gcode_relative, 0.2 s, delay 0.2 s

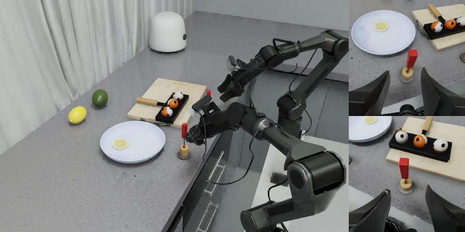R 236 -147 113, 65 29 -70, 38 -92 -2, 49. L 248 134 123, 69 -29 -67, -36 -93 3, 48. Camera -17 925 747, 32 -77 -56, -92 -38 0

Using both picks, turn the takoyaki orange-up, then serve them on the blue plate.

T1 G91 G1 X3.3 Y3.0 Z-0.4 A0.0 B0.2 C0.4 S48.4
T2 G91 G1 X2.9 Y-5.4 Z-0.9 A0.4 B0.5 C-0.2 S47.6
